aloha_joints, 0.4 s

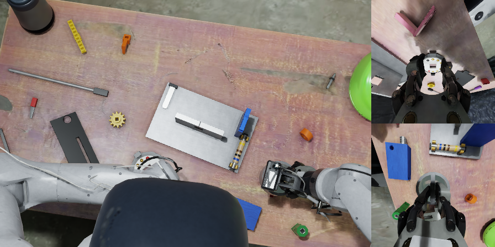R joints -62 -12 29 -109 -58 -36 19, 263 -251 84, 6 50 -86, 99 -13 0, 12. L joints 48 -64 -4 -110 62 -52 -81, 191 55 61, 0 -1 -100, -71 71 0, 36. Camera 181 -15 1303, 15 2 -99, 15 -99 0
[0.832, -1.110, -0.072, -1.913, 1.090, -0.914, -1.409, 0.30, -1.085, -0.216, 0.507, -1.907, -1.006, -0.635, 0.338, 0.10]

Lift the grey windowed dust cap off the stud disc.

[0.829, -1.111, -0.071, -1.912, 1.089, -0.914, -1.407, 0.29, -1.093, -0.231, 0.499, -1.888, -1.037, -0.623, 0.316, 0.00]
